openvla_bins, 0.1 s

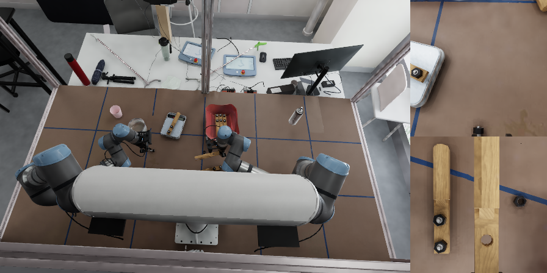R 102 105 1604, -1 43 90, -26 -87 41, 26. L -366 65 1572, 32 33 89, 3 93 -36, 34. Camera 1609, 2 -42 -91

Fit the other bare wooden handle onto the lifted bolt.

128 132 137 128 128 129 0 123 130 137 126 122 133 99
